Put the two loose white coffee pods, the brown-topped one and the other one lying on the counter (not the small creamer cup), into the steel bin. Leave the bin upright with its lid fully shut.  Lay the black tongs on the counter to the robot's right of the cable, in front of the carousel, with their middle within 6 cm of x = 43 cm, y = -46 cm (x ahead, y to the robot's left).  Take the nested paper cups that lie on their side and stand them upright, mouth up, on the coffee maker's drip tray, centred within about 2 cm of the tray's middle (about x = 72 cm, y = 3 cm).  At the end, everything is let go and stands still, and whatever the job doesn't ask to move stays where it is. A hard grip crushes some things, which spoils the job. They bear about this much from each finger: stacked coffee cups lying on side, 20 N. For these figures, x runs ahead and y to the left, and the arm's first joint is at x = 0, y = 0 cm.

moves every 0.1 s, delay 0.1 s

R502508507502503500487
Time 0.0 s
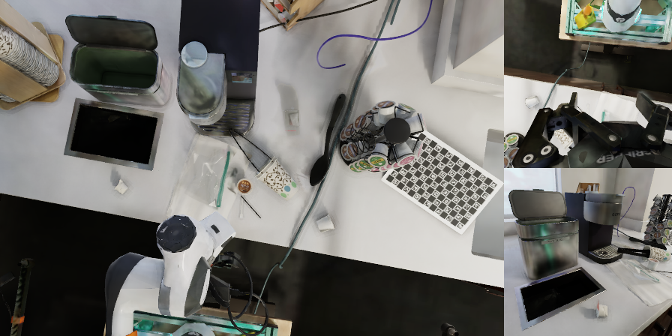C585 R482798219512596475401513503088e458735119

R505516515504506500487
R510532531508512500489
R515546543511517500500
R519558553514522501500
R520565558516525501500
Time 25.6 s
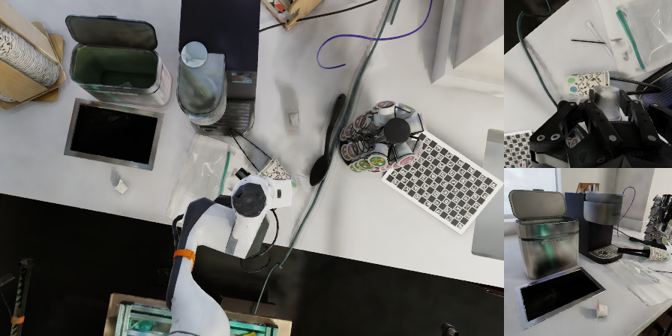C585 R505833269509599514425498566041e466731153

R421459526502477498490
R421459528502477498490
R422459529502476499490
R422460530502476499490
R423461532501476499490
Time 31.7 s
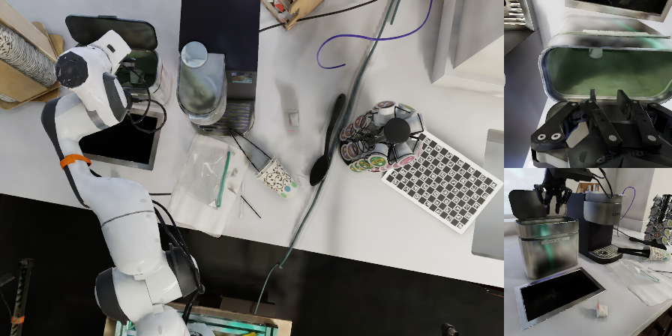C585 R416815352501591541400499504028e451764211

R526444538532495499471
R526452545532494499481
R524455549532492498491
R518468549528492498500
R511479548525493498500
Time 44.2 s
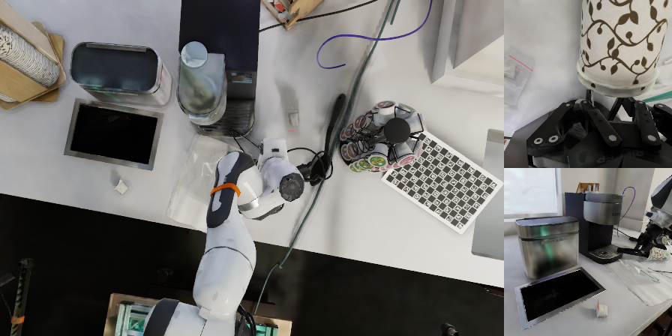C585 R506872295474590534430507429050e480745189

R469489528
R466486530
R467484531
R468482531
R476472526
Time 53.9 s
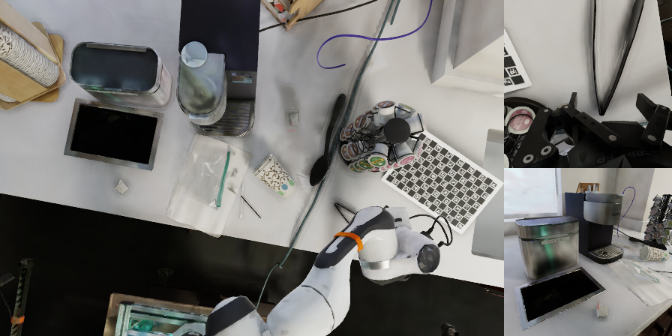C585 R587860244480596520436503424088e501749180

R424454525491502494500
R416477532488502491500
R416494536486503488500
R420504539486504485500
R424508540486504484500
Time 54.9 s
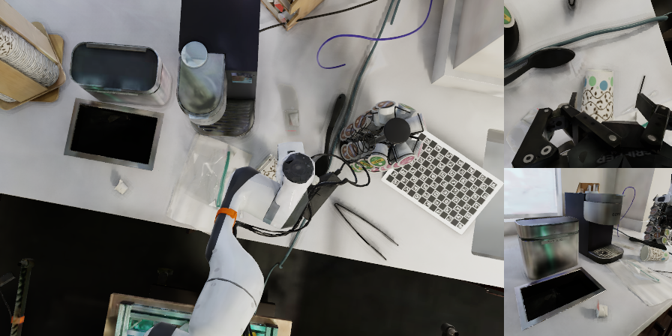C585 R528852271504600494435498424088e477738178

R496539512498504494500
R503541509499504495500
R504540508499503496500
R505528508499502496500
R505516508499502496500
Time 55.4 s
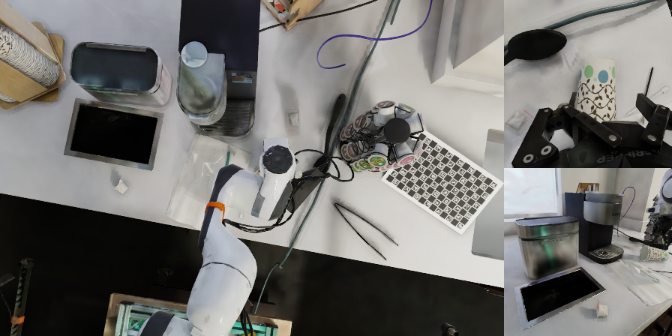C585 R525864273506600492434498425088e477740183

R506507508500502496500
R507503508500502496500
R507502508500502496500
R507502507500502496500
R506502507500502497500
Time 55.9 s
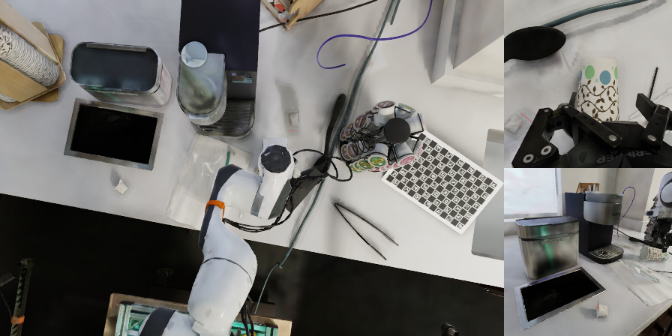C585 R525866273507599492433499426088e478741184

R505502506
R504502504
R504502502
R503501501
hold
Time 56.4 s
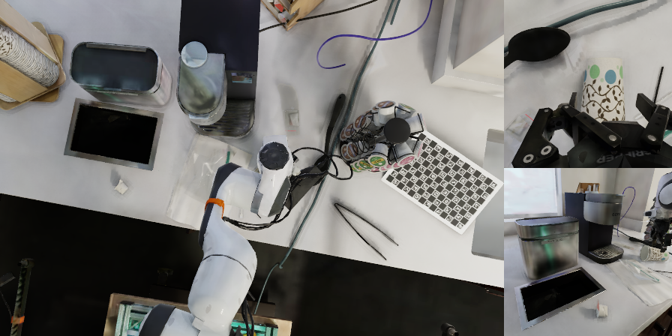C585 R526866275509599492432500427088e478742186

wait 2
R498499499
R498499499
R499499498
R499499498
R499499498
R499499498
R496505501
R493512504500501501500
R494522503
R496531503
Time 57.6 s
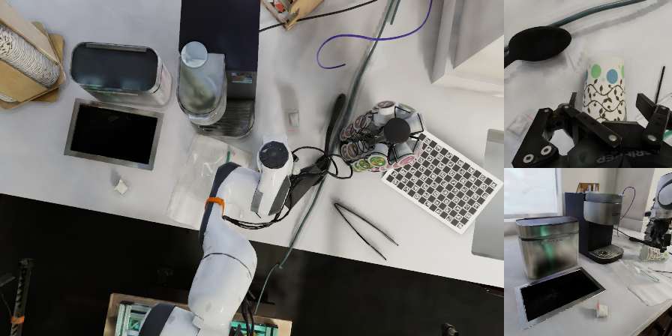C585 R526868275509599491432500426088e478743187

R498532502
R499531501
R499522500
R499515500
R499508500
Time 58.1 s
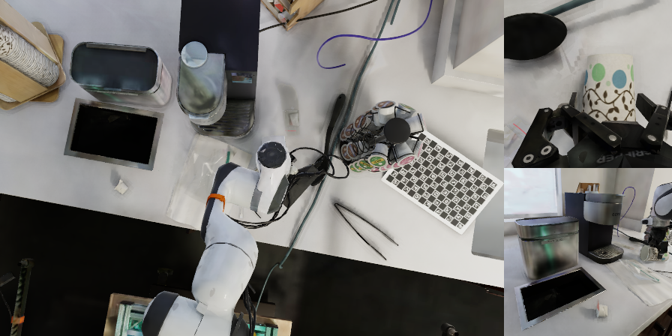C585 R526877275509599491432499426088e479746191

R499505500
R499503500
R499503500
R499503500501502501490
R499503500501502501490
R499503500501502501492
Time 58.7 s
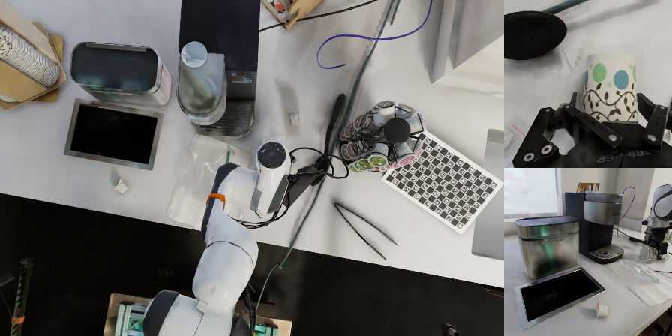C585 R526877275509599491432500427078e479746192

R499503500
R499502500
hold
hold
hold
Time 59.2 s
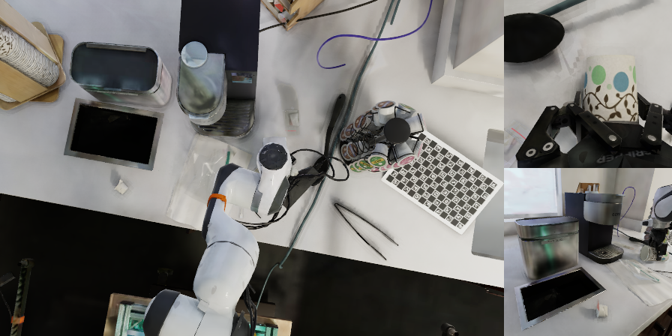C585 R526878275509599491431500428078e479746192

hold
hold
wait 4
R494499507
R487499513
R481496519502500502500
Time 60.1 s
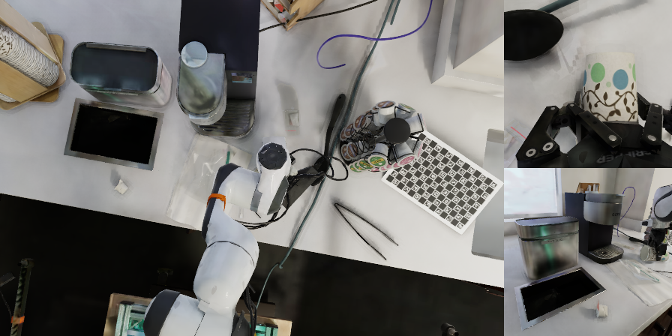C585 R524878276508599492431500428078e479746192

R478493523504500504500
R479488523509500509500
R482484522513501513500
R488479516516501516500
R493475509518501517500
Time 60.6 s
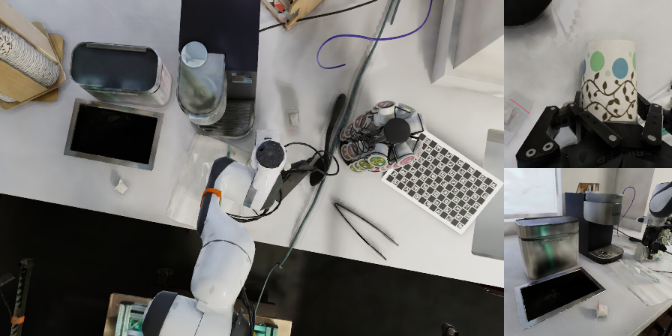C585 R516875285496600504429500430078e480745190

R495473503519502517500
R494473499519502517500
R491474499519502516500
R490475501519501516500
R488476504520500515500
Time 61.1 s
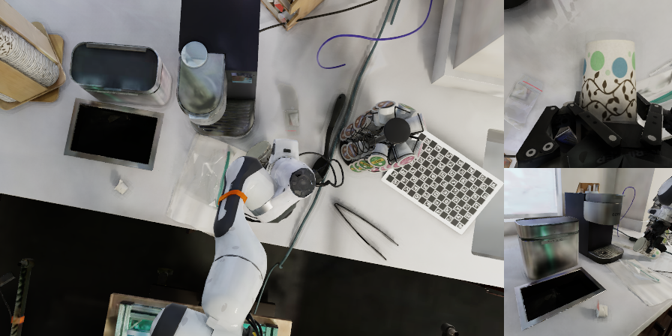C585 R515867289473592529425499434078e484743184

R488477506520500515500
R487478508520499516500
R485478510520498517500
R484478512521497517500
R485478515521497517500
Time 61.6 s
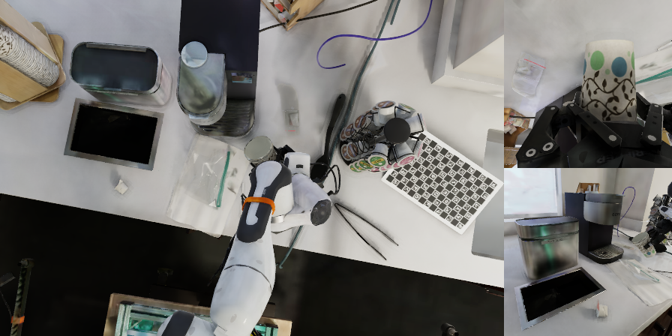C585 R512860293458574552422500437078e487742181

R485479517522497517500
R486481519522497517500
R487481520523497517500
R488481522523497517500
R490481523523498517500
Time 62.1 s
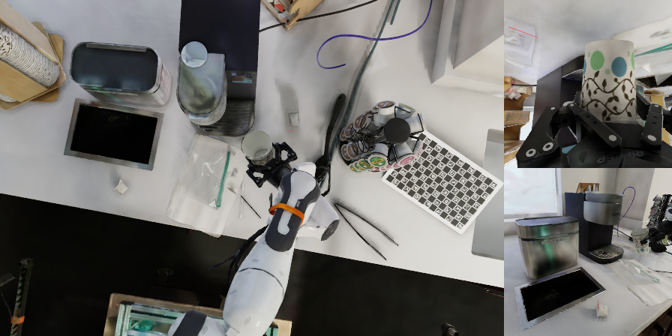C585 R508854298445548569421499438078e492744181

R491481524523498517500
R492483521520498514500
R494486518517498511500
R495489513512497506500
R496490509508497503500
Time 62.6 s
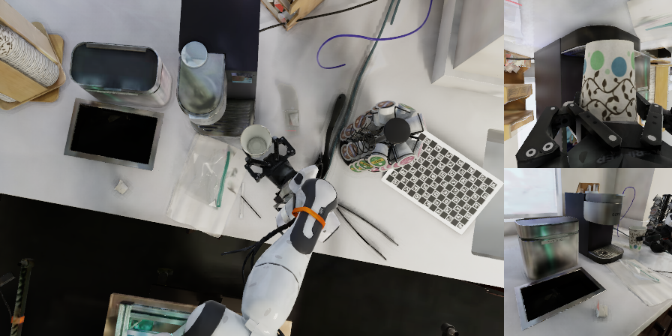C585 R506850304440523577421498439078e498749184

R497491507505497501500
R497491505504497501500
R496492504504498501500
R496493503504498501500
R497495502503498501500
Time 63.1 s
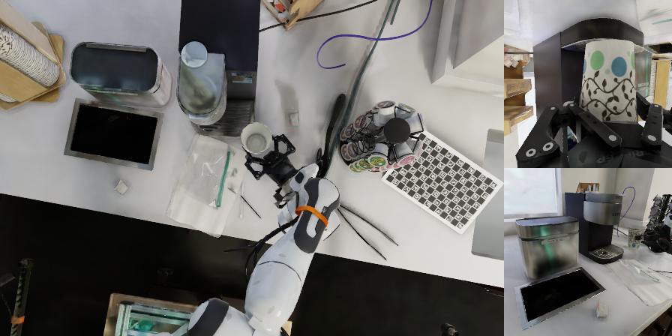C585 R505849305439521576422499438078e500750184

R498498502
hold
hold
hold
hold
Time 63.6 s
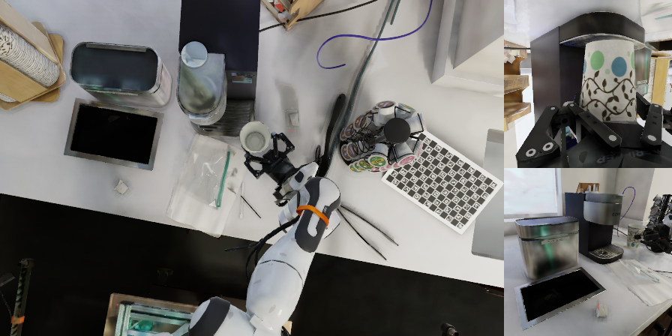C585 R505848306438519576422500437078e500750185

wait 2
R492500506
R484500513
R473501523
R464502531
R460505536
R460507538499501498500
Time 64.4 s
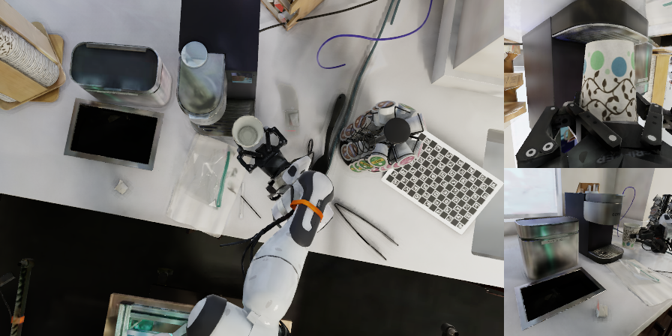C585 R496847312436516576423499436078e498751188

R461508538
R463508538
R468510534
R472511532499502499500
R482514523
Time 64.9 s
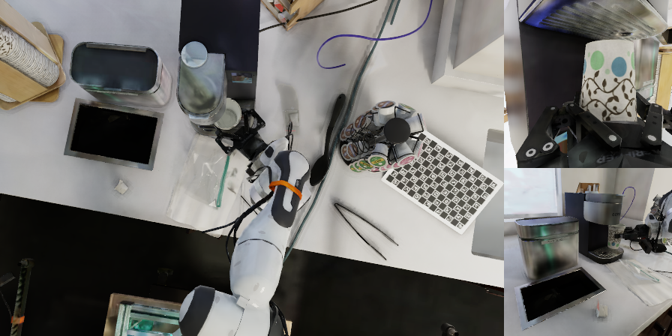C585 R481847324436515575424500435078e496754193

R490518516499502498500
R497521510498502498500
R500522507498503498500
R500517506498502498500
R500512505498502498500
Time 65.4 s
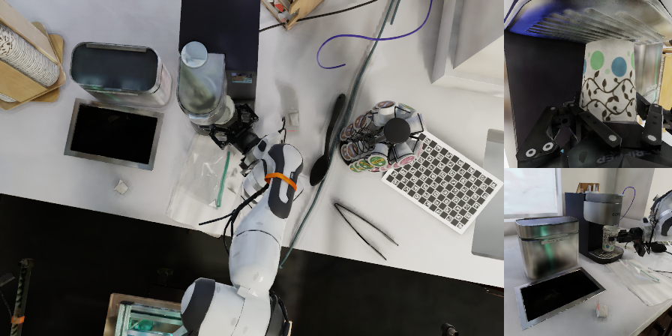C585 R479852327436515576424499436078e496757197

R500508505498502498500
R499505504498502497500
R499504504498502497500
R499505503498502497500
R498504503498501498500
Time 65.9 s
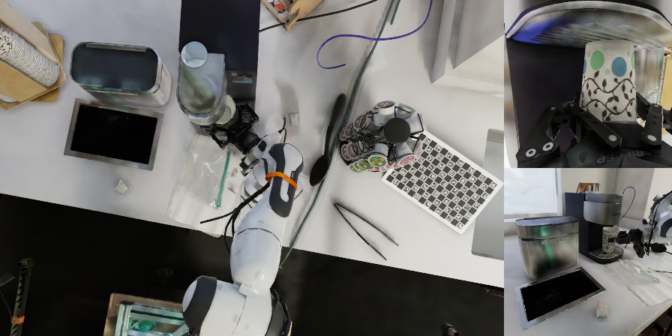C585 R479853328437515576423500436078e497758198

R498503501
hold
hold
hold
hold
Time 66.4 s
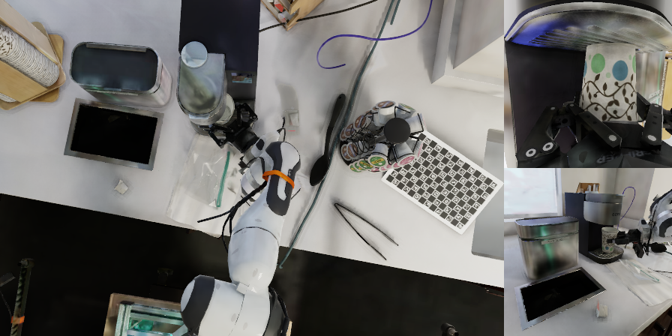C585 R479854328438517576423500437078e496758198

hold
hold
hold
hold
R500499499500500500510
R500499499500500500510
R500499499500500500508
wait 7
R505499492
R511498484
R518496475
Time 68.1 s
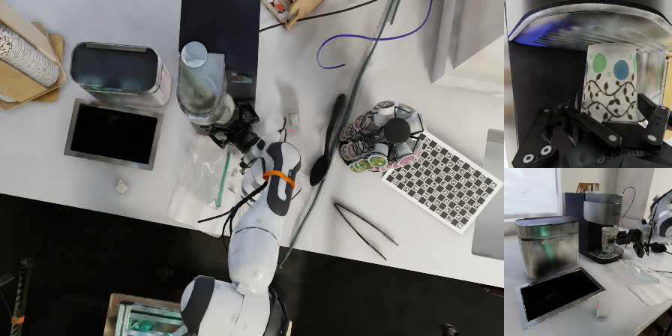C585 R480855327438518577422500437088e496757197

R523494467
R526491462
R526491459500498500500
R528488456496498497500
R529485454492498494500
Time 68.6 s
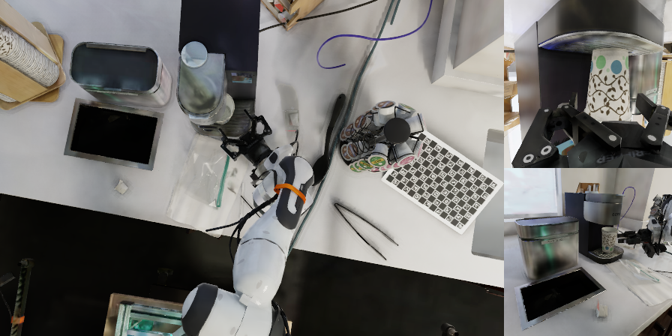C585 R492853317440520578421500439088e496752191

R535478448485499490500
R541473443481500486500
R543472442478501484500
R542473444478502484500
R532480453482502487500
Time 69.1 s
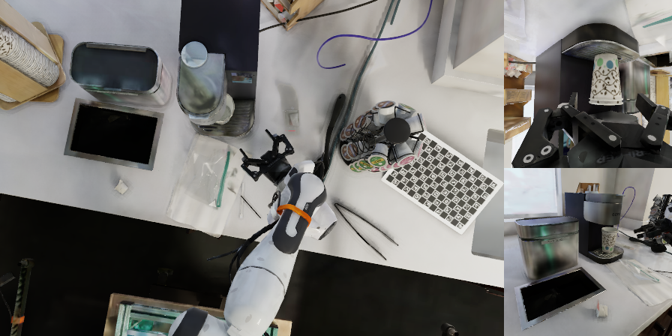C585 R508844300446544572420500440088e489742179

R523488463486501490500
R511499475490500494500
R505506485493500496500
R501510491496499498500
R500510495497499498500
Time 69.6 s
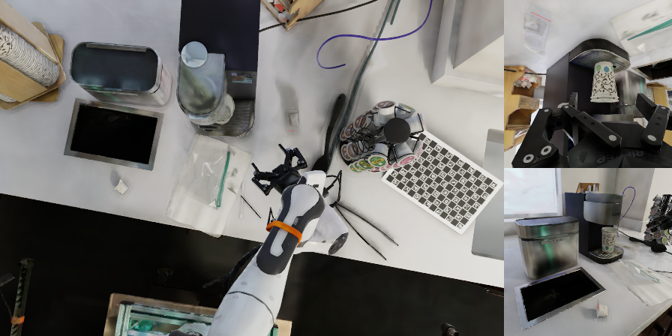C585 R514839291452555568419500442088e483737171

R500509496497499498500
R501507497498499498500
R500505498
R500503500
R500502500
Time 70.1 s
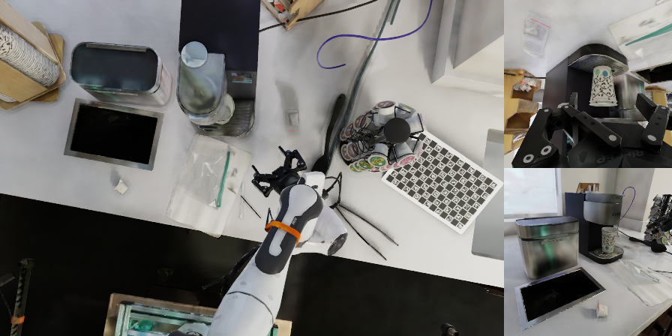C585 R514841290452557567419501441088e483737171

hold
hold
hold
hold
hold
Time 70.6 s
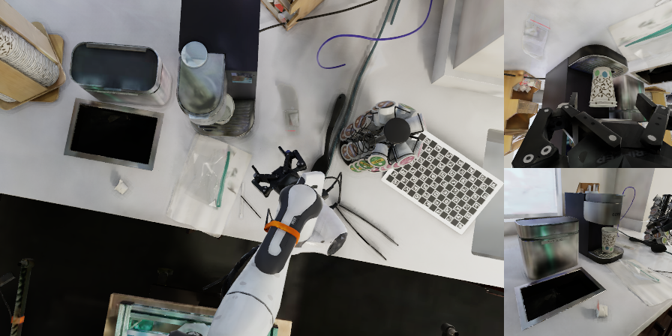C585 R514841290452557567419501441088e483737171

hold
hold
hold
hold
hold
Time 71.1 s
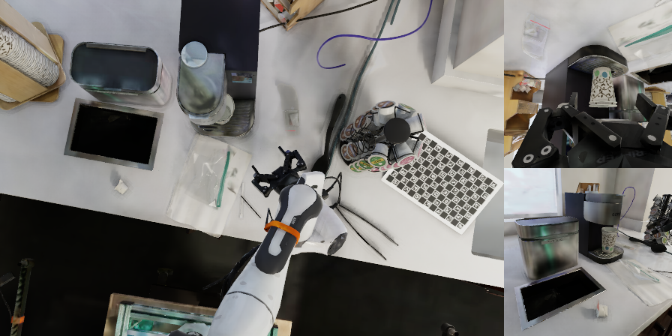C585 R514841290452557566419500441088e483737171

hold
hold
hold
hold
hold
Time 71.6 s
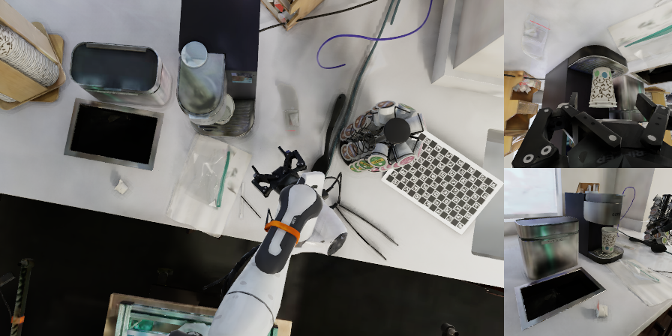C585 R514842290452557566419500441088e483737171

hold
hold
hold
hold
hold
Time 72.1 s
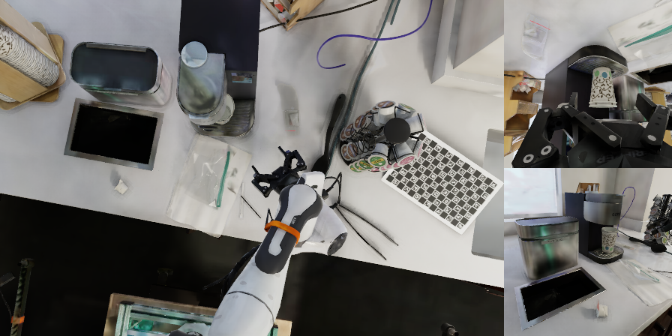C585 R514842290452557566419500441088e483737171

done
